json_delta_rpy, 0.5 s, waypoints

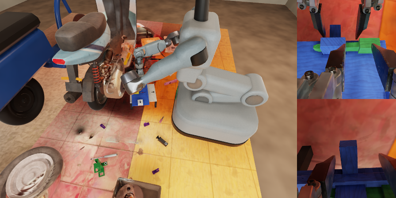R 416 -159 95, -7 24 -97, -94 -33 -1, 51. L 381 -121 150, 19 -68 -70, -95 -31 5, 29. Camera 63 880 1126, 16 -63 -76, -97 -25 0

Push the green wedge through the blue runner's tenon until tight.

{"right": {"position": {"x": 0.0, "y": -8.1, "z": 27.5}, "rotation": {"roll": 0.1, "pitch": -0.2, "yaw": 0.1}}, "left": {"position": {"x": -6.1, "y": 11.2, "z": 12.2}, "rotation": {"roll": -1.3, "pitch": 1.3, "yaw": 4.1}, "grip": 0.00}}
